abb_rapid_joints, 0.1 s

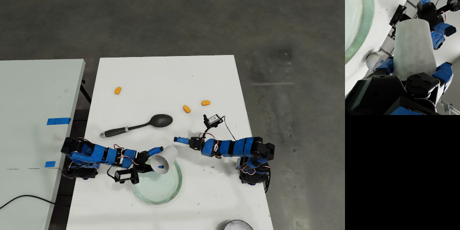R joints 21 -13 61 -33 27, 85 -47 118, 29 92 -26, 32 -35 -88, 66. L joints 4 -6 51 -34 37, -17 21 136, -7 -98 -18, 55 -19 81, 73. Camera -198 -32 844, 47 2 -88, 4 -100 -1
T_ROB_R: MoveAbsJ [21.4,-12.6,61.1,-33.2,27.4], vmax, fine, tool0;
T_ROB_R: g_MoveTo 66.1;
T_ROB_L: MoveAbsJ [3.5,-6.1,51.1,-33.6,37.0], vmax, fine, tool0;
T_ROB_L: g_MoveTo 73.2;

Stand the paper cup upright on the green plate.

T_ROB_R: MoveAbsJ [25.9,-9.7,53.9,-23.6,35.6], vmax, fine, tool0;
T_ROB_R: g_MoveTo 61.0;
T_ROB_L: MoveAbsJ [5.7,-8.7,49.3,-27.6,46.0], vmax, fine, tool0;
T_ROB_L: g_MoveTo 70.2;
